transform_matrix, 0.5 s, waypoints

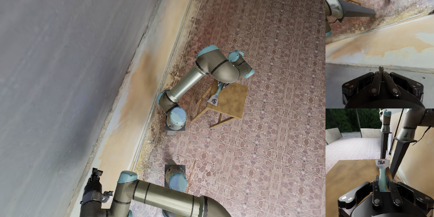R -390 -518 57, 32 72 -61, 92 -39 2, 27. L 455 130 452, 36 -52 -78, 54 79 -28, 0. Camera 100 1 1302, 1 -25 -97, -100 -3 0
right matrix: 0.219 0.922 0.319 -0.390 0.572 -0.386 0.724 -0.518 0.791 0.023 -0.612 0.057; gripper: 0.027
left matrix: -0.764 0.537 0.358 0.455 0.314 0.794 -0.520 0.130 -0.564 -0.285 -0.775 0.452; gripper: 0.000

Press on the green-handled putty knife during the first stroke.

right matrix: 0.219 0.923 0.317 -0.390 0.568 -0.385 0.728 -0.516 0.794 0.020 -0.608 0.023; gripper: 0.000
left matrix: -0.764 0.537 0.359 0.455 0.314 0.794 -0.520 0.130 -0.564 -0.285 -0.775 0.452
